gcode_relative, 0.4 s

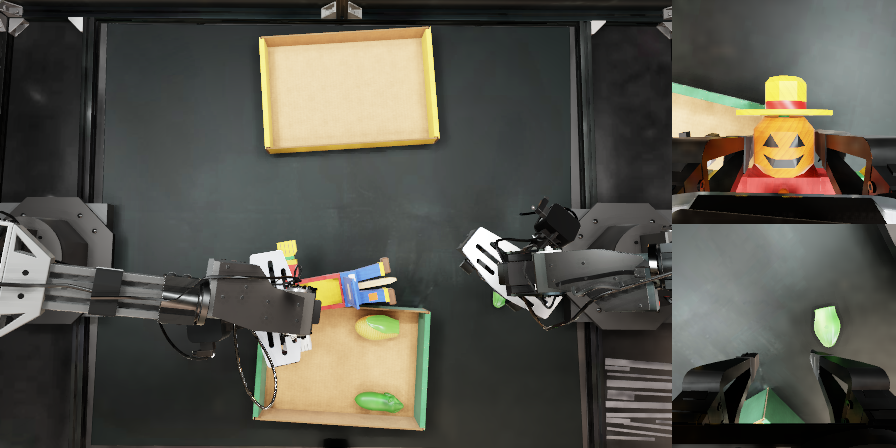R -21 -230 65, -2 4 -100, -64 -77 -2, 51. L -62 97 95, -3 27 -96, 98 19 2, 42. Camera 1 3 847, 7 0 -100, 1 -100 0

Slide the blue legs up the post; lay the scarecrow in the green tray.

T1 G91 G1 X-18.9 Y-30.9 Z-9.1 A-0.3 B-0.9 C7.9 S50.3
T2 G91 G1 X-43.6 Y-13.5 Z4.7 A-0.1 B0.0 C-6.0 S29.5
